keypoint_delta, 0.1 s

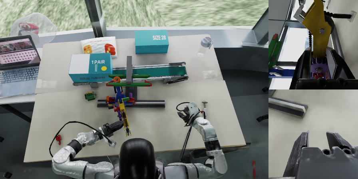R 240 987 346, -36 69 62, 92 16 36, 30. L -76 942 275, 88 3 48, 0 100 -6, 24. Camera 1063, -1 90 45, 100 2 0

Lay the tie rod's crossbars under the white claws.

R523497491520512506533511496 L500500500500476501500524499
